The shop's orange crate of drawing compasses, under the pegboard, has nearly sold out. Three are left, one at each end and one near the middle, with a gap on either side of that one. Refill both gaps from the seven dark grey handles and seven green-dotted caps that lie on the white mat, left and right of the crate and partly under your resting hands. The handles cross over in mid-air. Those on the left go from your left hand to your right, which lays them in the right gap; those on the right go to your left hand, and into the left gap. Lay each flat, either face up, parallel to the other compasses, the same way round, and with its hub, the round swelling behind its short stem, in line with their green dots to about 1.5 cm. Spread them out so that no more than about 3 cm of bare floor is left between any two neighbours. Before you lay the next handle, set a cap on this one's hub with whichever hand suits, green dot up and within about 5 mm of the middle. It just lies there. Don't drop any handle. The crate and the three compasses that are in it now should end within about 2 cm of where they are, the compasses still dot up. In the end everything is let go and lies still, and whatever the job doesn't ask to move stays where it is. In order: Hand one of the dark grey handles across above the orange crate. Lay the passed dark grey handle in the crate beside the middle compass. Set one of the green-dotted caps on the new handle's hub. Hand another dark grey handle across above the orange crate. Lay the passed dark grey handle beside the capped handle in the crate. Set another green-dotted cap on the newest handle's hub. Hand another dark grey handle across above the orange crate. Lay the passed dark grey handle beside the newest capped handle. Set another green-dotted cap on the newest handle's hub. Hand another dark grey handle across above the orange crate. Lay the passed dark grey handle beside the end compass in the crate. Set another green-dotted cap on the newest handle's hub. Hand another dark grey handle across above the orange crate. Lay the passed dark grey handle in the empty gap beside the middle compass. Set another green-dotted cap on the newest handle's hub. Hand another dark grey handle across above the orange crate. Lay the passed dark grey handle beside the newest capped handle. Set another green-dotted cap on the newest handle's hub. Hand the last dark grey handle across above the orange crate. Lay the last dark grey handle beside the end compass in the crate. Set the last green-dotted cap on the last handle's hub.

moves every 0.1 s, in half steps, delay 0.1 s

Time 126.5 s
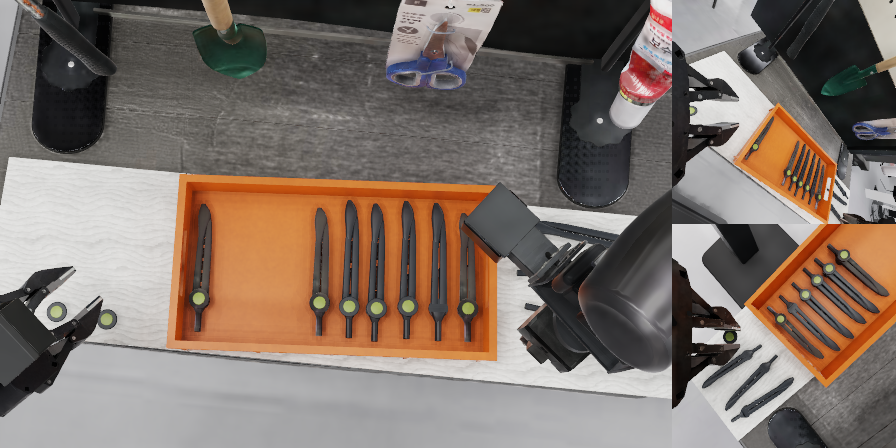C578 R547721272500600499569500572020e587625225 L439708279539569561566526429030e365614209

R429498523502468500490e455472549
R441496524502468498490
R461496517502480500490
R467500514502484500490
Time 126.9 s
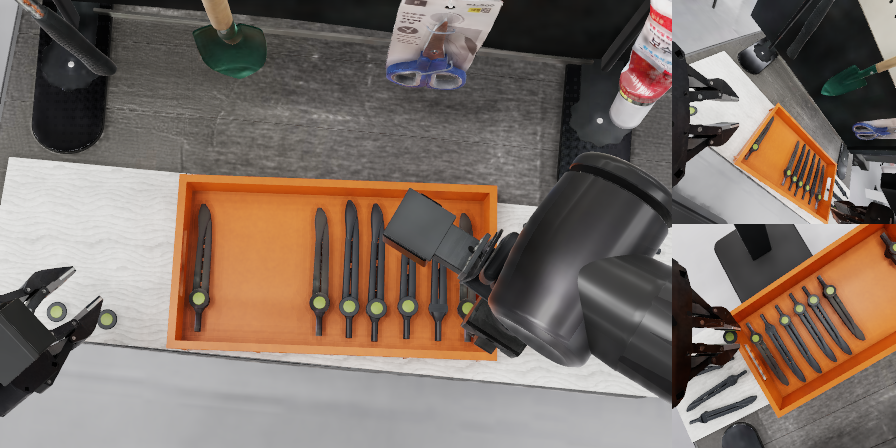C578 R535721275500600500554501584020e579621232 L439708279539569561566526429030e365614209

R471506512500484500490
R464506508500482500490
R472504508502486498490
R482502505502492500490
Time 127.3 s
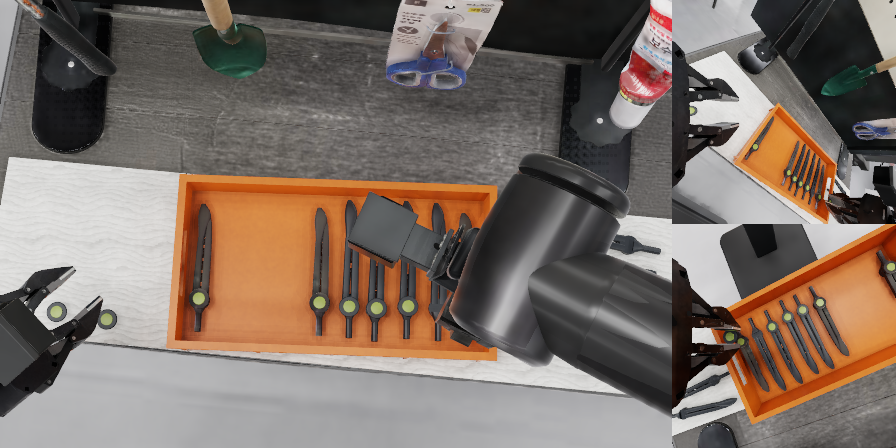C578 R530722277500600500545500589020e575620235 L439708279539569561566526429030e365614209

R486502505500494500490
R488504505500494500490
R484506505500492500490
R484506503500492500490
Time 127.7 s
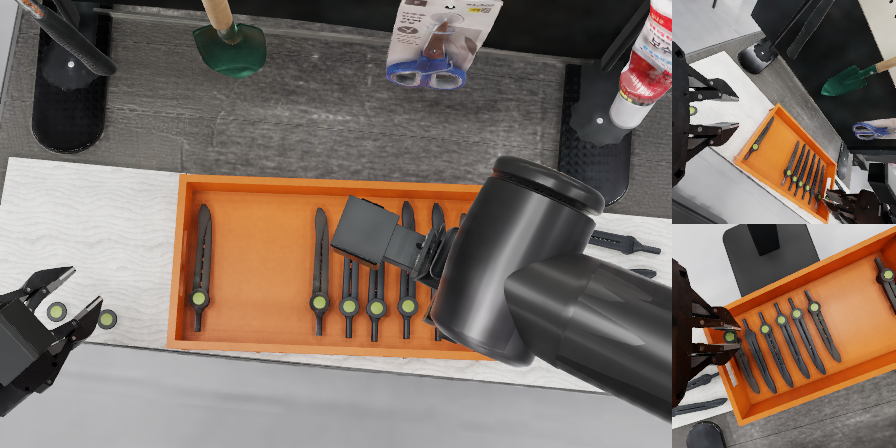C578 R528723278500600500541500591020e572620236 L439708279539569561566526429030e365614209

R484504505500492500490
R488504505500494500490
R494502502
hold
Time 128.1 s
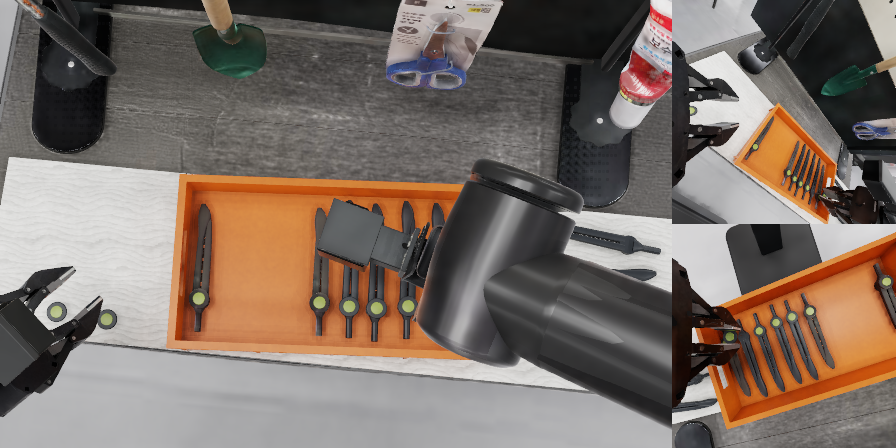C578 R526724278500600500538501593020e570620237 L439708279539569561566526429030e365614209

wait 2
R498516500
R500532500
R502538496
R502536494
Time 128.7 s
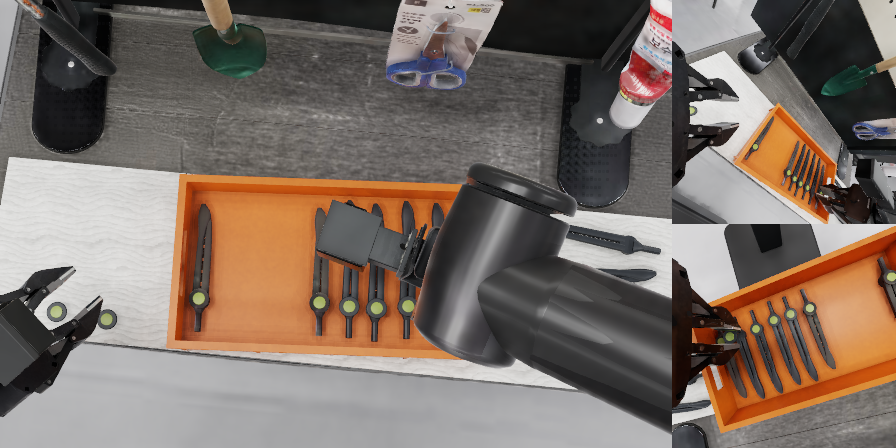C578 R526728279500600500537500593020e569622237 L439708279539569561566526429030e365614209

R500526496
R500520496
R500510498
R500506498
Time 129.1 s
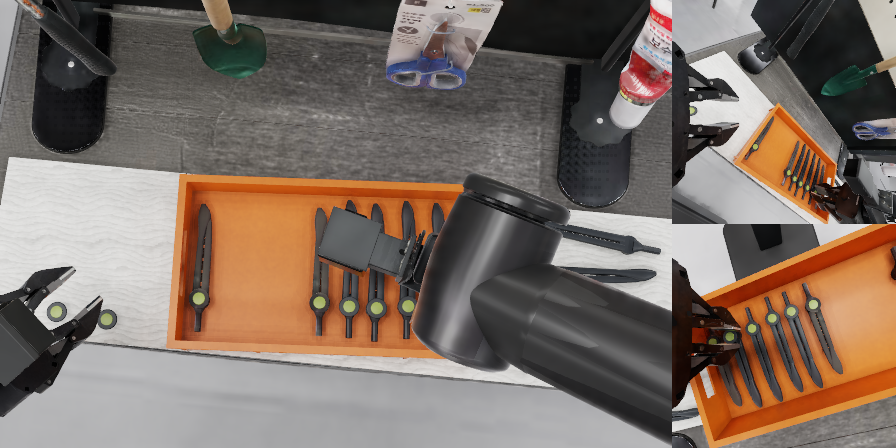C578 R526732278500600500537500593020e567624236 L439708279539569561566526429030e365614209

R500504498
R500504498
R500504498
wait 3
R500502500500500500514
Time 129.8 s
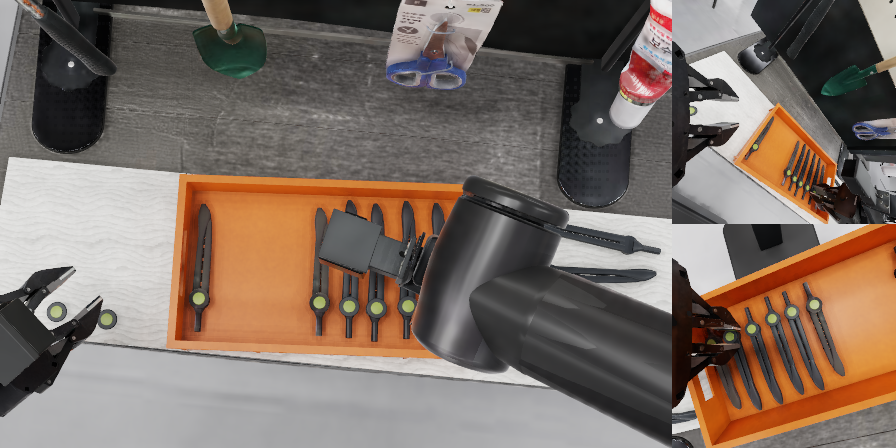C578 R526733278500600500537500593020e567624236 L439708279539569561566526429030e365614209

R500502500500500500512
R500500500500500500509
hold
R500492500
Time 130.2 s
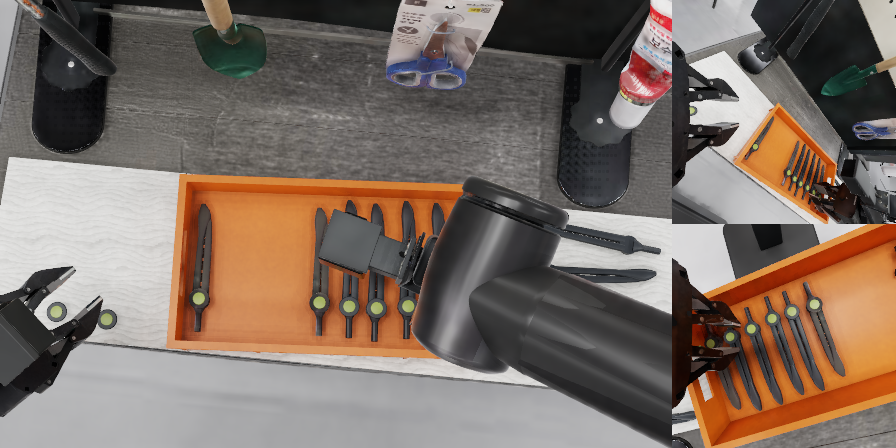C578 R526733278500600500537500593030e567624236 L439708279539569561566526429030e365614209

R500484500
R500470504
R500458506
R513452513502498500495
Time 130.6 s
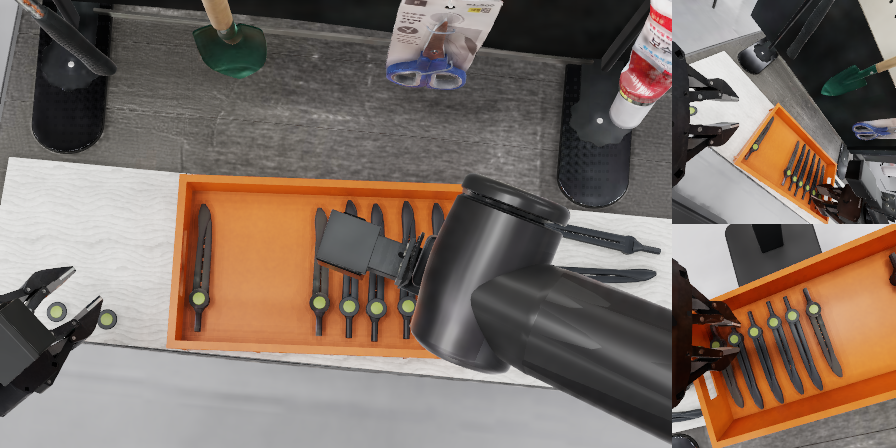C578 R526728277500600499537501593030e569622236 L439708279539569561566526429030e365614209

R525450520502494500495e532472500
R544464531502494500500e532474500
R551478537502494500500
R561490540502494498500
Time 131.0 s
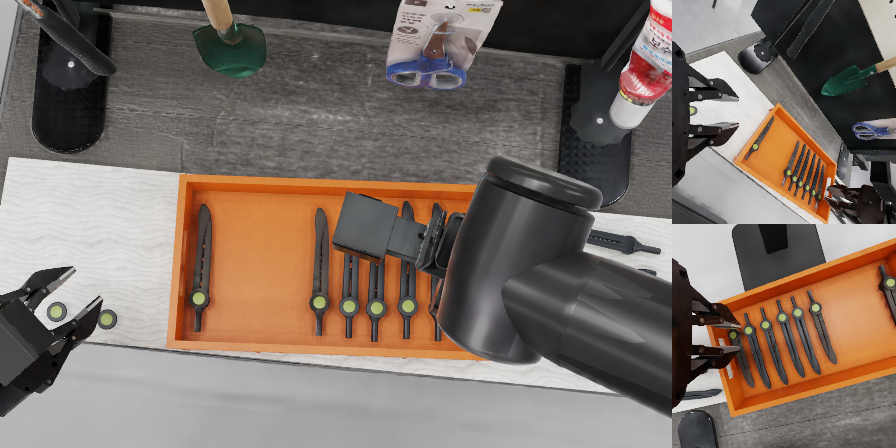C578 R532722282499600499532501595026e574617237 L439708279539569561566526429030e365614209

R563494540502494498500
R563496540502496498500
R563498540500496500500
R561500538500494500500
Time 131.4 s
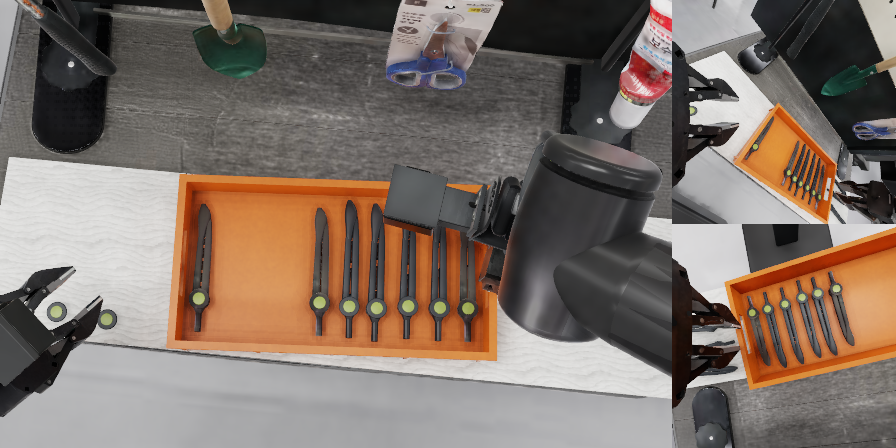C578 R542721289499600499527501596026e577614237 L439708279539569561566526429030e365614209

R561500536
R540500523502498498500
R531502520
R527506516500496500500
